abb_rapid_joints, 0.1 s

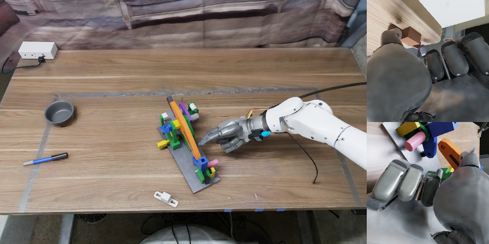R joints -6 -51 -71 -85 52 -28 37, 494 -47 93, -50 84 -19, -44 -5 90, 44, tips -46 -134 237, -44 -190 237, -14 -141 137, 7 -140 130, 21 -146 122. L joints 95 36 -23 -105 -4 37 29, 348 667 21, 50 0 -87, 0 100 0, 46, tips -64 143 221, -64 200 221, -25 149 131, -6 151 126, 10 156 118. Camera 37 28 877, 57 -1 -82, -3 -100 0
T_ROB_R: MoveAbsJ [-6.0,-51.4,-70.8,-84.8,52.5,-28.5,37.5], vmax, fine, tool0;
T_ROB_R: g_MoveTo 43.5;
T_ROB_R: Set_thumb [-46.3,-134.5,237.0];
T_ROB_R: Set_index [-43.9,-190.3,237.2];
T_ROB_R: Set_middle [-13.6,-141.1,136.8];
T_ROB_R: Set_ring [7.0,-139.8,130.2];
T_ROB_R: Set_little [20.8,-146.3,122.0];
T_ROB_L: MoveAbsJ [94.9,36.0,-22.6,-104.8,-4.4,36.5,28.7], vmax, fine, tool0;
T_ROB_L: g_MoveTo 45.7;
T_ROB_L: Set_thumb [-63.6,143.3,220.7];
T_ROB_L: Set_index [-64.0,199.9,221.0];
T_ROB_L: Set_middle [-24.9,149.4,130.6];
T_ROB_L: Set_ring [-5.8,150.9,125.7];
T_ROB_L: Set_little [10.2,155.9,118.1];

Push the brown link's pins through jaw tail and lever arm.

T_ROB_R: g_MoveTo 46.2;
T_ROB_R: Set_thumb [-46.3,-134.7,237.0];
T_ROB_R: Set_index [-43.8,-189.9,237.2];
T_ROB_R: Set_middle [-13.6,-141.1,136.7];
T_ROB_R: Set_ring [7.0,-139.8,130.1];
T_ROB_R: Set_little [20.8,-146.2,122.1];
T_ROB_L: MoveAbsJ [94.0,35.9,-21.7,-103.5,-4.1,35.8,28.9], vmax, fine, tool0;
T_ROB_L: g_MoveTo 45.3;
T_ROB_L: Set_index [-64.0,200.0,221.0];
